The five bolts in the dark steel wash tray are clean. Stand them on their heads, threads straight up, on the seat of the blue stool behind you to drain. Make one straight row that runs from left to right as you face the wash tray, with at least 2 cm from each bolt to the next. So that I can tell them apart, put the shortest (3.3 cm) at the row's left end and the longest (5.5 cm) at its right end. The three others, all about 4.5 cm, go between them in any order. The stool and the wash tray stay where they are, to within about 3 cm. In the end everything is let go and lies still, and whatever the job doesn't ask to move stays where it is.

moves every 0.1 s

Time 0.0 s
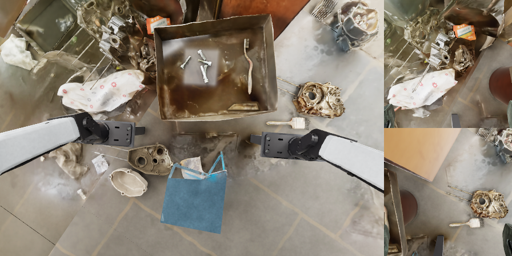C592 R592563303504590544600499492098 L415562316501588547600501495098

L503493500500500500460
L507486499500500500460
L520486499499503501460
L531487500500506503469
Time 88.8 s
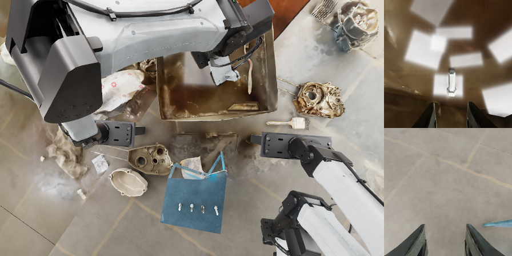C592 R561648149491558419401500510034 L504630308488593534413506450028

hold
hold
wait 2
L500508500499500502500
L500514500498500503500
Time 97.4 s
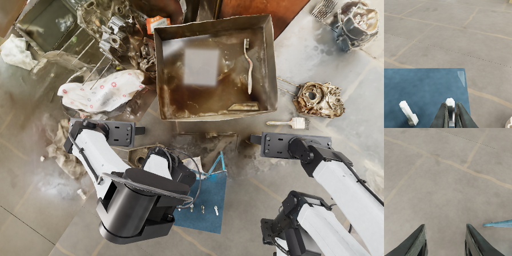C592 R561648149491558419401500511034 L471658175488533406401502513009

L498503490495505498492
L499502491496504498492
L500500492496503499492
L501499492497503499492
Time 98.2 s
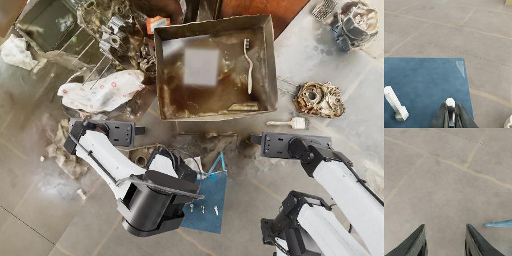C592 R561648149491558419401500511034 L470665174485531406401499515009

L500500494498502498492
L500502495
L501501496
L501501496
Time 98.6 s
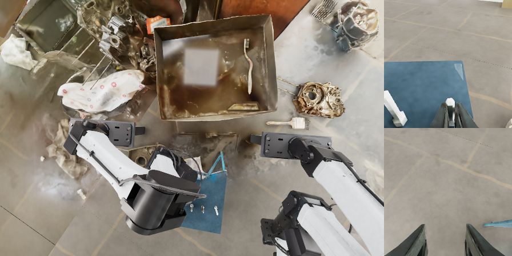C592 R561648149491558419401500511034 L470665174484529406401500517009

L501501496
L501501496
L501501496
L502501497
L502501498
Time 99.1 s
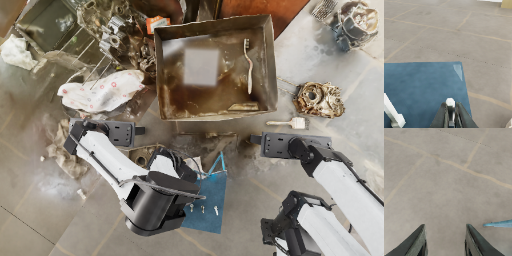C592 R561648149491558419401500511034 L469665173483529406402500518009

L502501498
L502500498
L503501499
L503501499
L503500499
L503500499
L503500499
L503500500
L503500500501499499527
L503500499501499499527
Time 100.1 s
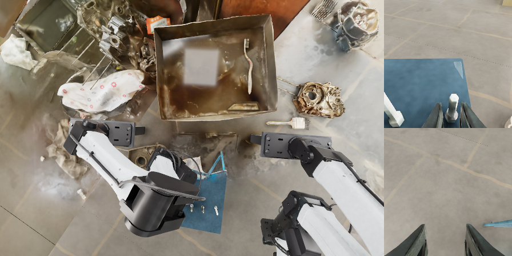C592 R561648149491558419401500511034 L470666173485532406401499516026

L503498499500500498517
L500493499497502499500
L499492499497503499500
L499492499496503499500
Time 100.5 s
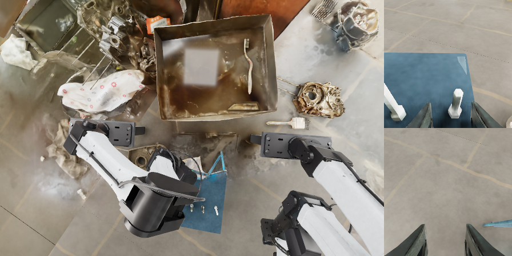C592 R561648149491558419401500511034 L470667173486533407401498515034

L501491503497501500500
L502491507497499500500
L503489512499497500500
L504487516499495501500
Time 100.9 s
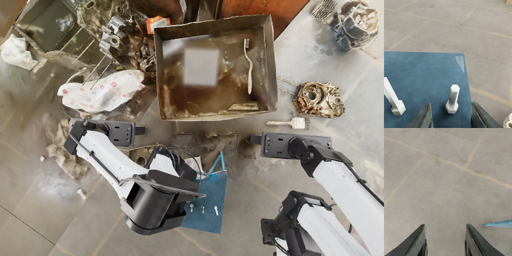C592 R561648149491558419401500511034 L470666175487533406401497513034

L505476519499494500500
L506467521498492498500
L502455523498492496500
L497450524498492496500
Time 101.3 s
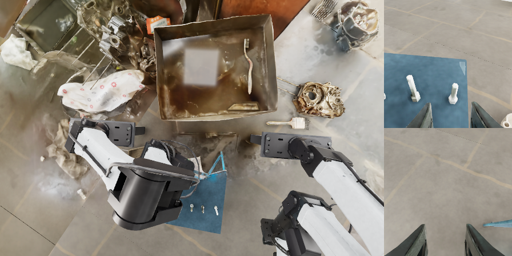C592 R561648149491558419401500511034 L471656182496532405400498504034

L494449524497492494500
L493452523497492493500
L494470516498495495500
L497484508499498497500
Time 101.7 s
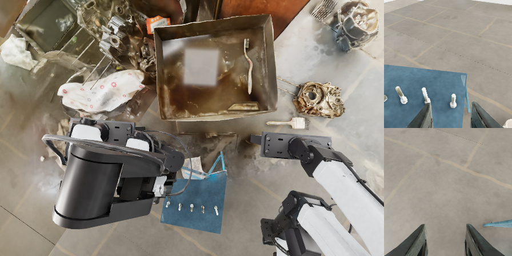C592 R561648149491558419401500511034 L470642188505530405400504496034

L497496503
L497498503
L498497502
L498497502
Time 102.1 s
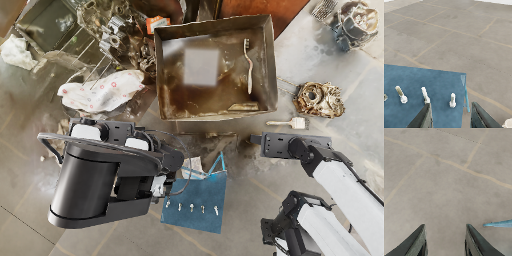C592 R561648149491558419401500511034 L470642189505530405400504496034

L498498502
L499499501
hold
hold
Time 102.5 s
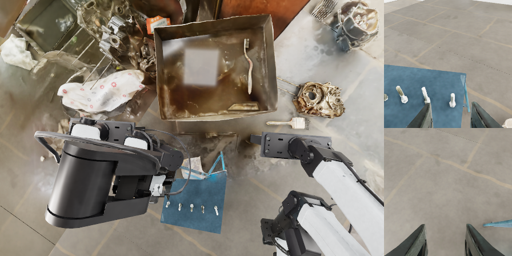C592 R561648149491558419401500511034 L470641189506530405400504495034

hold
hold
hold
hold
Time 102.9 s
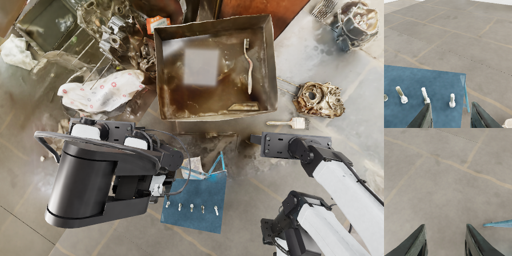C592 R561648149491558419401500511034 L469641189506530405400504496034

hold
hold
hold
hold
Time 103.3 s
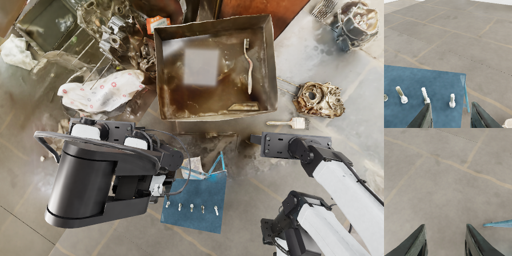C592 R561648149491558419401500511034 L469641189506530405400504496034

hold
hold
hold
hold
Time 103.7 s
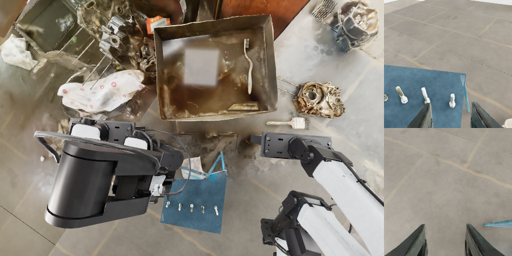C592 R561648149491558419401500511034 L469641189506530405400504496034

done
